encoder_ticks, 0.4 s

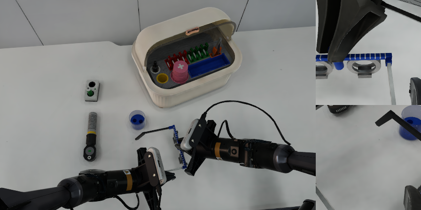R joints 38 89 -29 -48 -18 34, 244 -51 135, 38 64 -67, 84 -54 -5, 12. L joints -47 92 -25 54 -35 -25, 152 -5 142, 12 -81 -58, -99 -14 0, 1. Camera 9 43 896, 43 -5 -90, -11 -99 0
2476,3063,1719,1498,1843,2429,12,1515,3099,1766,2665,1649,1764,1

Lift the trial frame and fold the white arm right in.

2478,3063,1717,1498,1843,2429,5,1525,3126,1773,2643,1624,1802,0
